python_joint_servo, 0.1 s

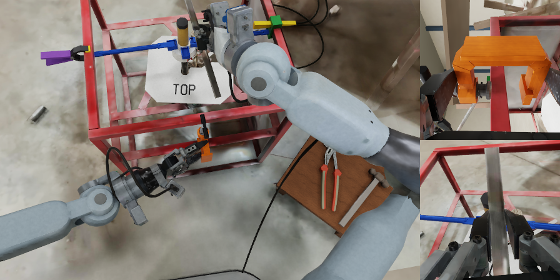R joints 43 43 -56 100 129 -33 47, 672 -96 707, 80 29 -52, 28 -96 -10, 17. L joints -31 -31 91 -128 16 5 -22, 393 -80 586, 39 -92 0, 0 0 -100, 82. Camera 170 -26 1297, 32 -9 -94, -14 -99 5
right.servo_j([0.745, 0.753, -0.970, 1.737, 2.255, -0.569, 0.820])
right.gripper.move(0.017)
left.servo_j([-0.532, -0.540, 1.588, -2.231, 0.279, 0.093, -0.387])
left.gripper.move(0.082)

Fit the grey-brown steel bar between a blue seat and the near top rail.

right.servo_j([0.779, 0.873, -0.997, 1.641, 2.437, -0.566, 1.041])
right.gripper.move(0.000)
left.servo_j([-0.533, -0.540, 1.588, -2.231, 0.279, 0.093, -0.388])
left.gripper.move(0.041)
